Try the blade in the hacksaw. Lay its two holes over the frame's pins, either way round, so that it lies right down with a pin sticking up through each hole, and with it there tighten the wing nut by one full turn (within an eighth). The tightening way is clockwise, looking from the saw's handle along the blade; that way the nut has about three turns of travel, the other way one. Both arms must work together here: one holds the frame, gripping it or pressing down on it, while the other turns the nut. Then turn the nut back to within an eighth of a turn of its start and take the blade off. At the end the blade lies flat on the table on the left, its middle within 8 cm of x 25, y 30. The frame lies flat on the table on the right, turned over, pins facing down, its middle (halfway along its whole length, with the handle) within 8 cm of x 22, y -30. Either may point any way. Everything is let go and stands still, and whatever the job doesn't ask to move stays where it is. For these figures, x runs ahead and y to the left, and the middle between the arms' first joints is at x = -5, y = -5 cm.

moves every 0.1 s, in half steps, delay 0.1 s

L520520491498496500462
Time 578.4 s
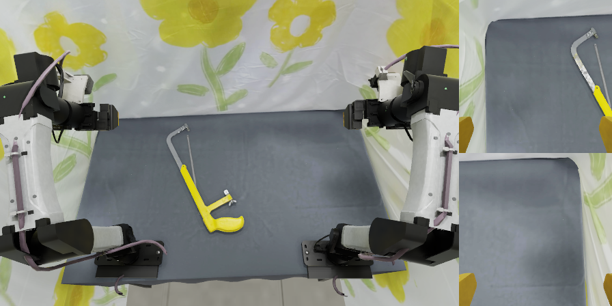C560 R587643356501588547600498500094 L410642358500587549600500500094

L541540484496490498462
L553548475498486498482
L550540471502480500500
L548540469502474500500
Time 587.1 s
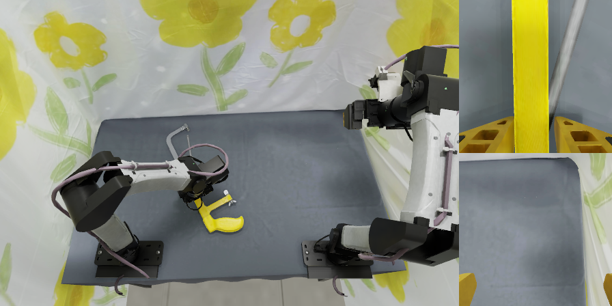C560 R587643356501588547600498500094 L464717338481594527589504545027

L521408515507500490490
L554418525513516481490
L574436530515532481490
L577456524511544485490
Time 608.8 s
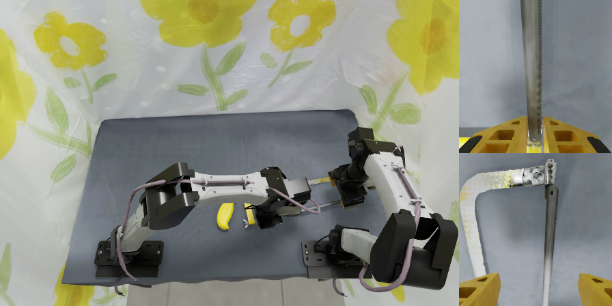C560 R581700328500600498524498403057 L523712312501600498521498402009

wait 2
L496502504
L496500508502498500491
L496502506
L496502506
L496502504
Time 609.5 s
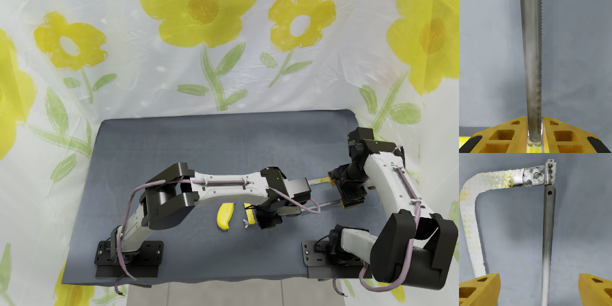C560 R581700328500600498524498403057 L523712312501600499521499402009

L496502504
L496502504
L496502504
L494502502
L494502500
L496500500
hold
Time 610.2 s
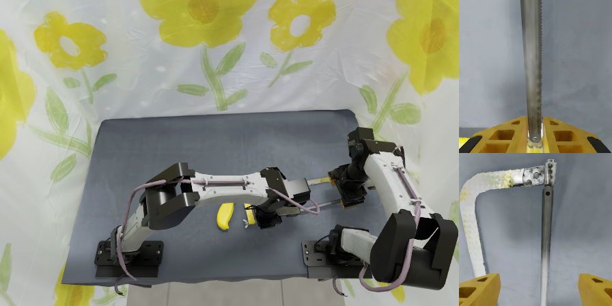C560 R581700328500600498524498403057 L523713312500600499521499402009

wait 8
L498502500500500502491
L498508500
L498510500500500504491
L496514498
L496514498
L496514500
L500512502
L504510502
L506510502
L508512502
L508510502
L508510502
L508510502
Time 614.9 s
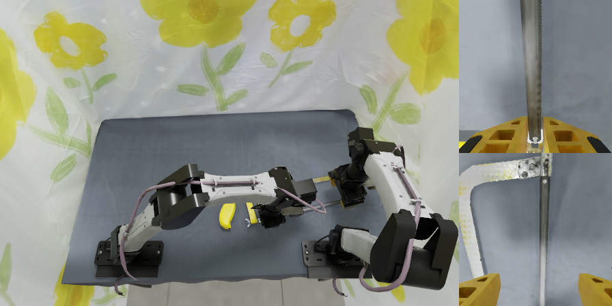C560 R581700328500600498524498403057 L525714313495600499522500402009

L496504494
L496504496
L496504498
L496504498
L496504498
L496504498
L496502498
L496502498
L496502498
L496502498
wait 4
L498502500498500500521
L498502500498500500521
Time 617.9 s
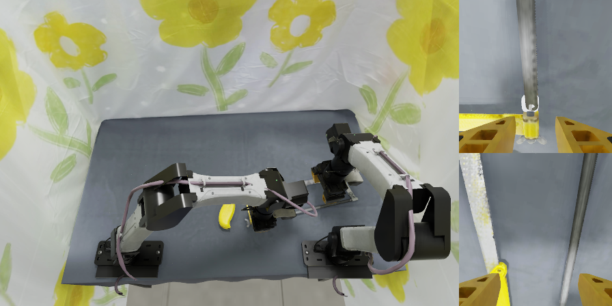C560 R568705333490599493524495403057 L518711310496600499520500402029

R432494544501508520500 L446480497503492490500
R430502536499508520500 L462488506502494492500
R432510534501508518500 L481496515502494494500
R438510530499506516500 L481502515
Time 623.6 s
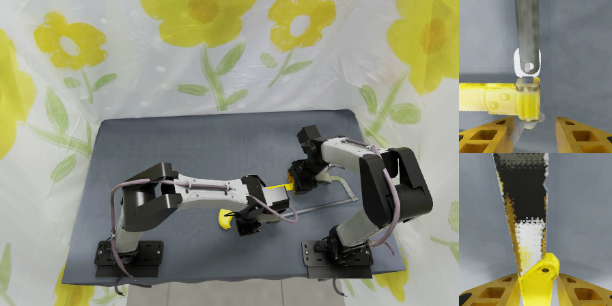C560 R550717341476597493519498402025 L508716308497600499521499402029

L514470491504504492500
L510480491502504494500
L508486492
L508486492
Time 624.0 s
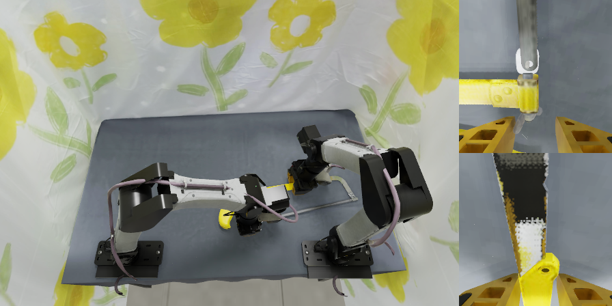C560 R550717341476597493519498402025 L509713308499600499521500402029

L508486492
L508486492
L506490494
L504494498
L504496500
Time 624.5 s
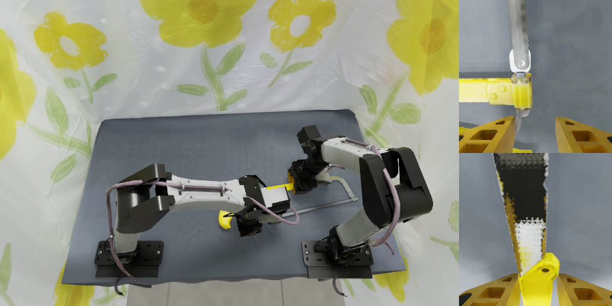C560 R550717341476597493519498402025 L509712307501600500519500402029

hold
hold
L504498492500502500500
L505498486
L507498482500504500500
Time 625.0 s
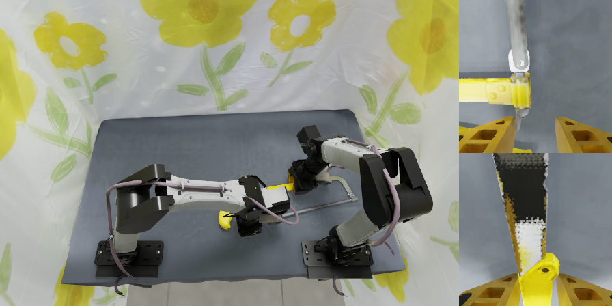C560 R550717341476597493519498402025 L510712307501600500518500402029

L507500482500504500500
L507502480498504500500
L505504480496504502500
L505506478496504502500
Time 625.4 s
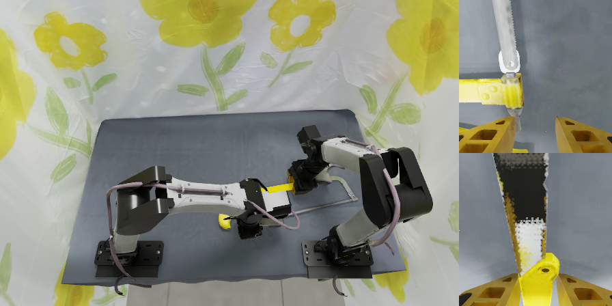C560 R550717341476597493519498402025 L510712306501600502516502401029

L505508482494504502500
L505510484494502502500
L505510488
L503510490
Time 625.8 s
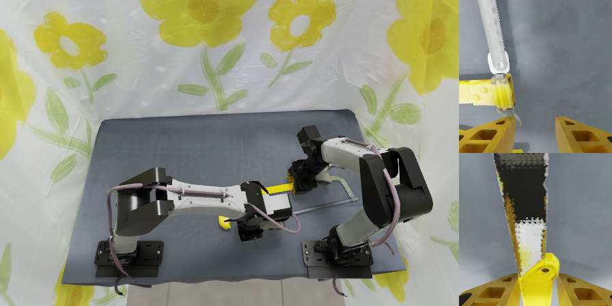C560 R550717341476597493519498402025 L510712304501600502515501401029

L504510492
L504510494
L502510496
L500512498
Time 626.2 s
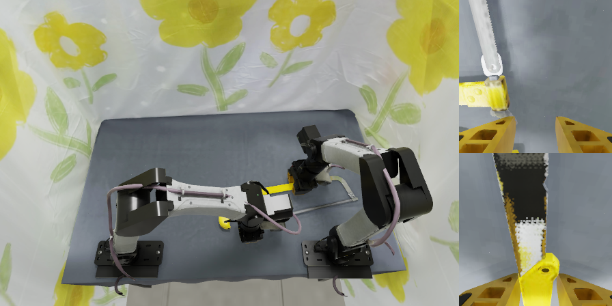C560 R550717341476597493519498402025 L511711303502600500514500401029

L496514502
L496510502
L496508504
L496504504
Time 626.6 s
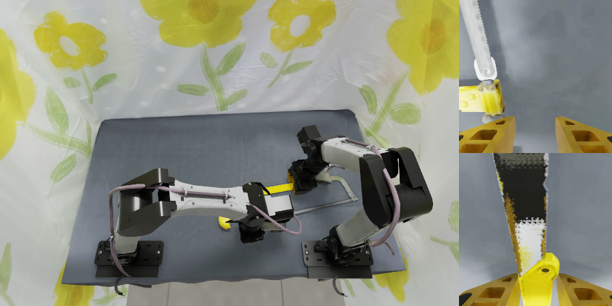C560 R550717341476597493519498402025 L511713302500600499514499401029

L498502504
L498500504
L498500504
L498500504
hold
L504480504502500492500
L510458503503500486500
L508460502503500488500
L506460504503500488500
L503464518503494488500
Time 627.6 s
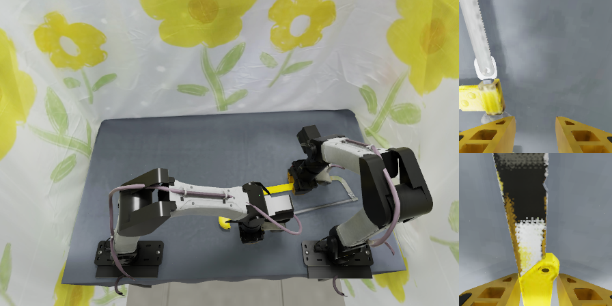C560 R550717341476597493519498402025 L511712302501600499514499401029

L500468530503490490500
L496470532504490492500
L494474534502490492500
L496478528502492494500
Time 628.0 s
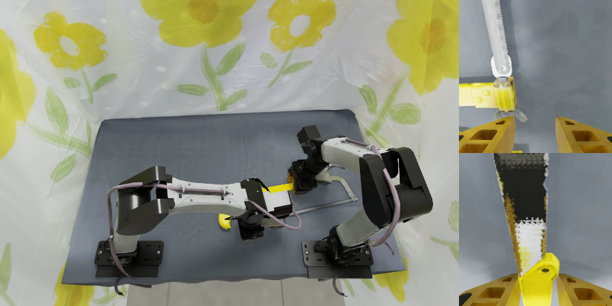C560 R550717341476597493519498402025 L511712305502600499517499401029

L495480522502492494500
L497482520502494494500
L495484520502494496500
L493488520502494496500
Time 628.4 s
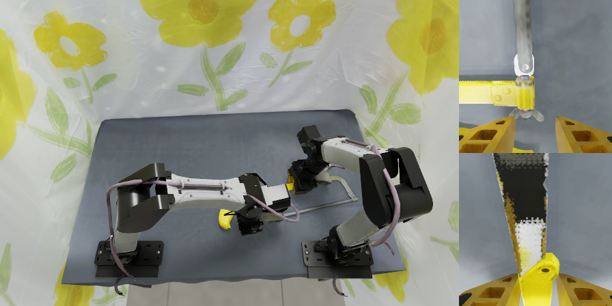C560 R550717341476597493519498402025 L510712308502600499520499402029

L497488516502494496500
L497488510
L496488508
L496486506
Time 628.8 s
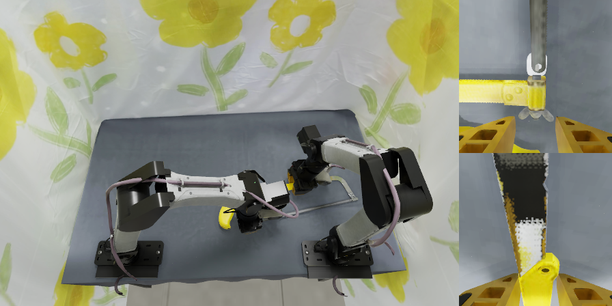C560 R550717341476597493519498402025 L510712310502600499522499402029

L496488506
L496488506
L496488504
L498488502
L496494500
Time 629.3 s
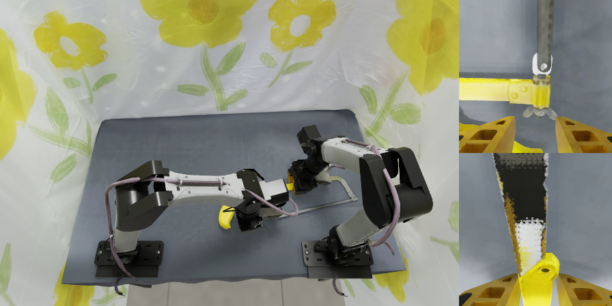C560 R550717341476597493519498402025 L510710311503600500523499403029

L496500498
L496502498
hold
hold
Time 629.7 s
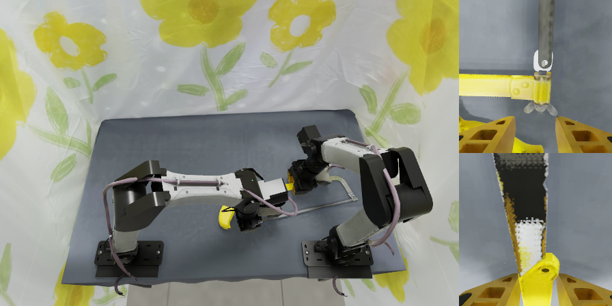C560 R550717341476597493519498402025 L509710311503600500523499403029

hold
L496512500498500504500
L492526500498500508500
L490538501497500512500
L484550501495500516500
L482558501495498518500
L482558503495498518500
L486546501497500514500
L488538501497500512500
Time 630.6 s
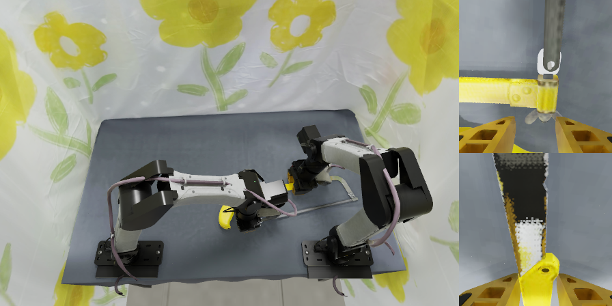C560 R550717341476597493519498402025 L508714311499600499524499403029

L488534501497500510500
L490534501497500510500
L493532482497506510500
L498532468497510510500
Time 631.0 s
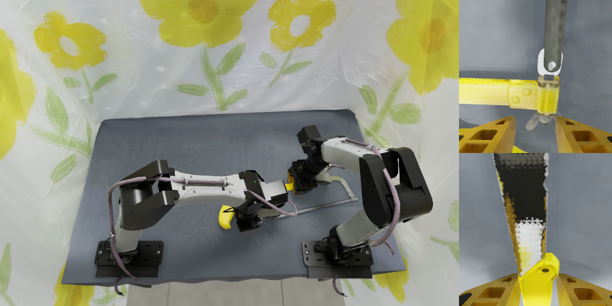C560 R550717341476597493519498402025 L508714311498600499524499403029

L498528468498510508500
L502516472498510504500
L503506478500508502500
L507496488500506498500
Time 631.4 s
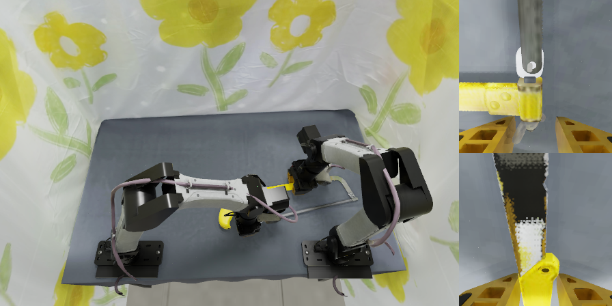C560 R550717341476597493519498402025 L508716308496600498521499402029

L509486489502504496500
L512476491502504492500
L516466493503504488500
L516466493501504488500
L514470491501504490500
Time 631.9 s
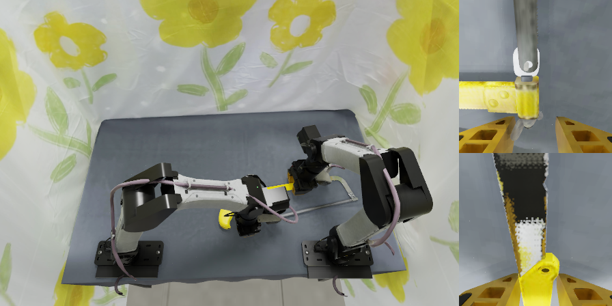C560 R550717341476597493519498402025 L508715308497600499521499402029

L512480491502504494500
L510484491502504494500
L512484491502504494500
L510486491500504494500
L510486491500504494500
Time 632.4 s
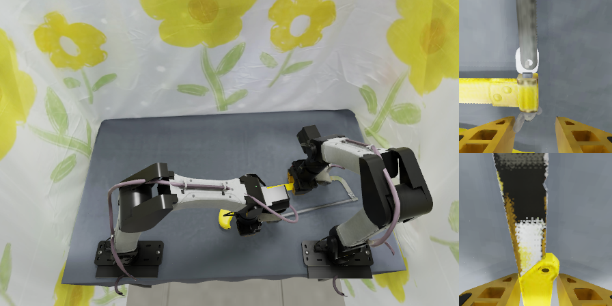C560 R550717341476597493519498402025 L509713308499600500520500402029

L508488494
L506492496
L504498496
hold
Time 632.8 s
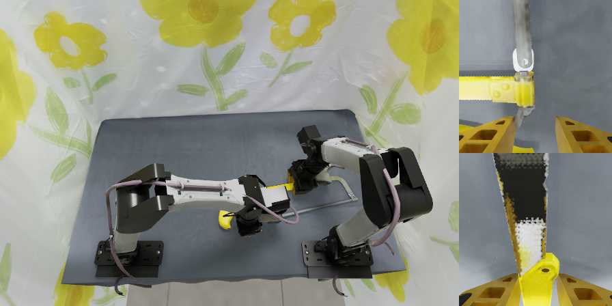C560 R550717341476597493519498402025 L509712308501600500520500402029

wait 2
L503500490498504500500
L505498482
L507498478500506498500
L507500478498506500500
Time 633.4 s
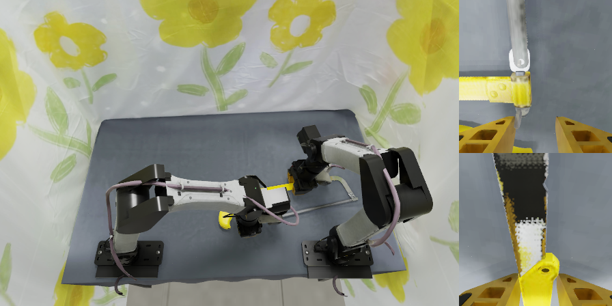C560 R550717341476597493519498402025 L509712307501600501518501402029

L505504480498506500500
L505506480496504502500
L505510482496504502500
L503512486
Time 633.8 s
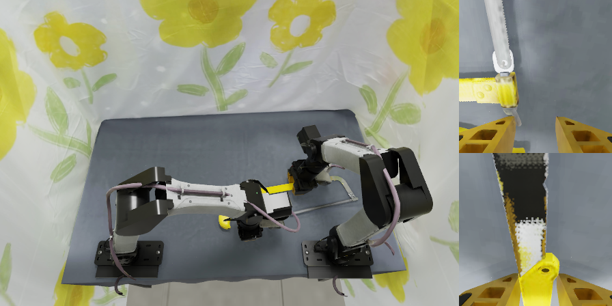C560 R550717341475597493519498402025 L510712304501600502515501401029

L501512490
L502512494
L500512498
L500512500
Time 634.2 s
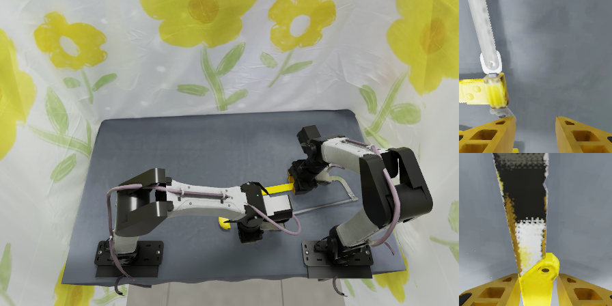C560 R550717341475597493519498402025 L510712303501600500514500401029

L500512502
L500512502
L498512502
L498512502
L498512502
L498512502
L498510502
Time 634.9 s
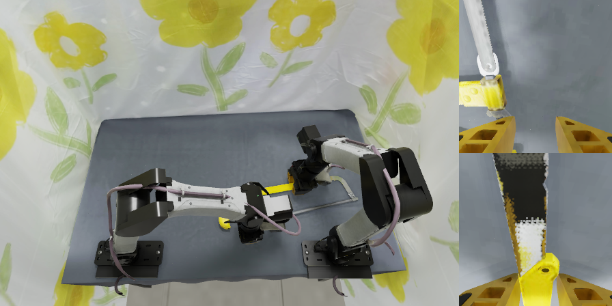C560 R550717341475597493519498402025 L511712302501600500514500401029

L498506502
hold
hold
hold
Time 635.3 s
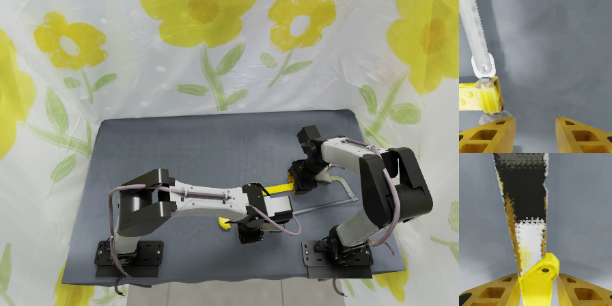C560 R550717341475597493519498402025 L510713302500600499514499401029

L506478504502500494500
L510458503503500488500
L510458503503500488500
L510458503503500488500
L509460514503496488500
L507462524503494490500
L505464526503494490500
L503468526501492490500
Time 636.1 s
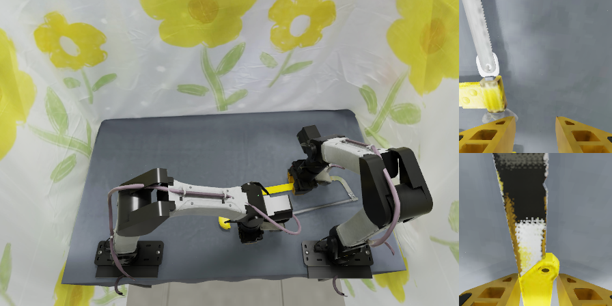C560 R550717341475597493519498402025 L510713303501600500515499401029

L503470522502494492500
L503474520502494494500
L503478522502494494500
L501480524502494494500
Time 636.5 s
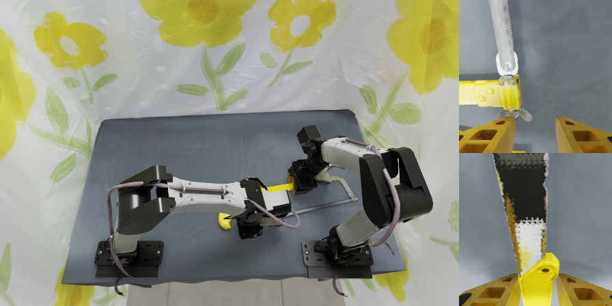C560 R550717341475597493519498402025 L510712306501600499518499402029

L503480518502496496500
L505480510502498496500
L506480506502500494500
L504482506502500494500
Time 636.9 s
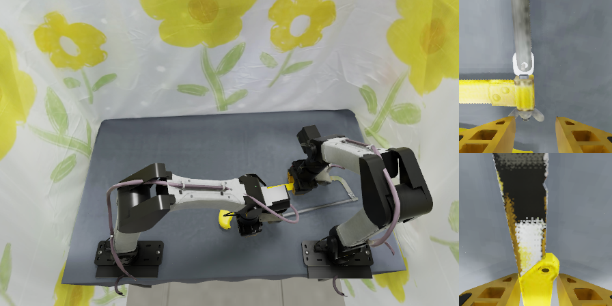C560 R550717341475597493519498402025 L510712308501600499520499402029

L502482506
L502482506
L502482506
L504482504
L504484502
L504486502
L502492502
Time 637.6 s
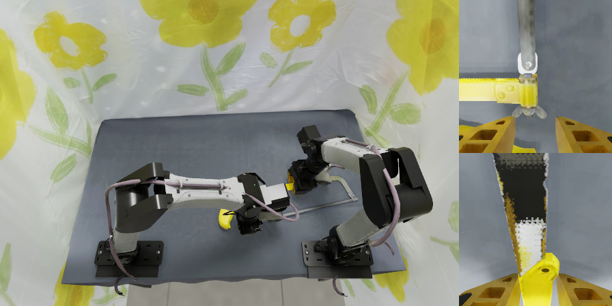C560 R550717341475597493519498402025 L510711308503600500520499402029

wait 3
L500512496500500504500
L496524492498500508500
L491536490499500512500
L487550491497500516500
L485558489497500518500
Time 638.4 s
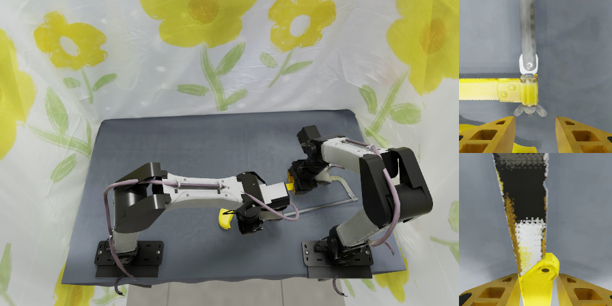C560 R550717341475597493519498402025 L510710309503600500520499402029

L483562487495502520500
L485550489497502516500
L489540491497500512500
L489534491499500512500
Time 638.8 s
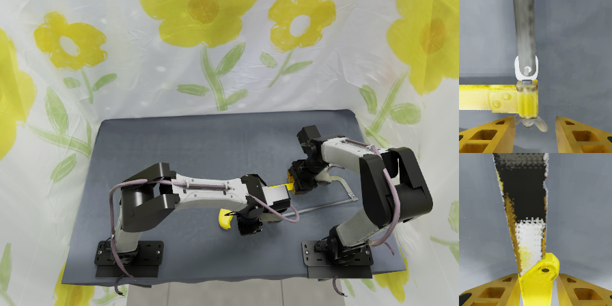C560 R550717341475597493519498402025 L509714308499600499520499402029

L489534491499500512500
L486532509499496510500
L483530521499490510500
L481526523498490508500
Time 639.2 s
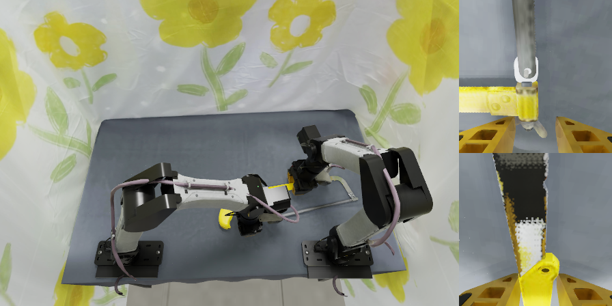C560 R550717341475597493519498402025 L509715309498600499520499402029

L485518521498492506500
L489512513498494504500
L493502512500494502500
L495492512502496498500
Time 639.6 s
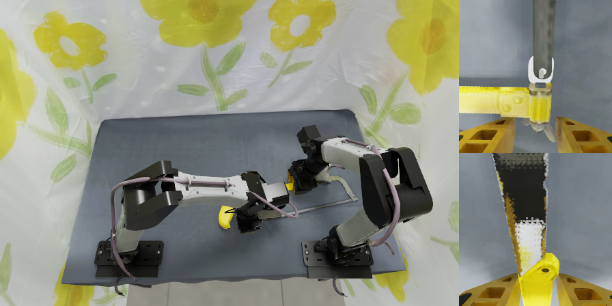C560 R550717341475597493519498402025 L509715310498600497523498403029

L499482514504496496500
L501472514506496492500
L503472514506496492500
L501476512506496494500
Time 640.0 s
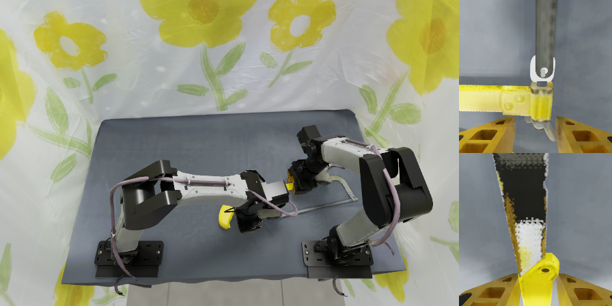C560 R550717341475597493519498402025 L509714311499600497523498403029

L497486510
L496492508
L496492508
L496492508
L496492508
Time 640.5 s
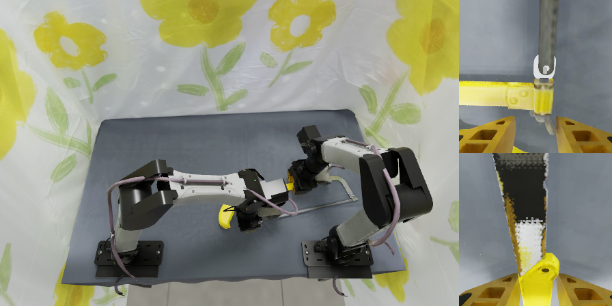C560 R550717341475597493519498402025 L509713311501600498523498403029

L496494506
L496498502
L496502500
L496504498
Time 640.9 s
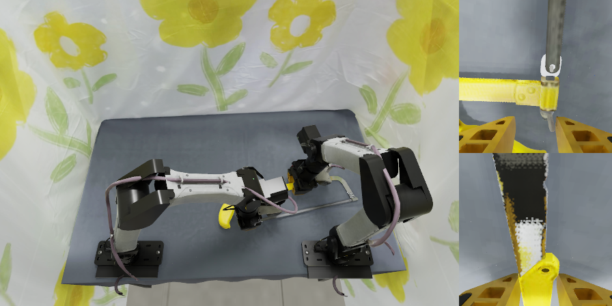C560 R550717341475597493519498402025 L509711312502600500524499403029

L496504498
L496504498
L496504498
L496504498
L496504498
L496502498
hold
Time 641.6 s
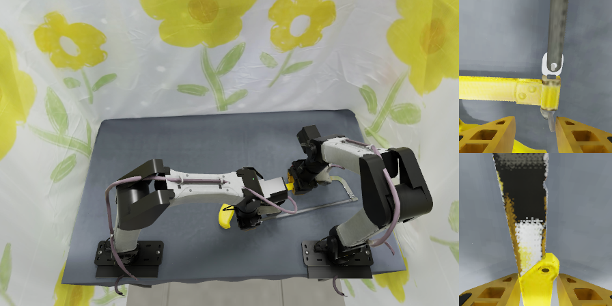C560 R550717341475597493519498402025 L509712312501600500525500403029

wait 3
L498498506500498500500
L497498514500496500500
L497498518500494500500
L495500520
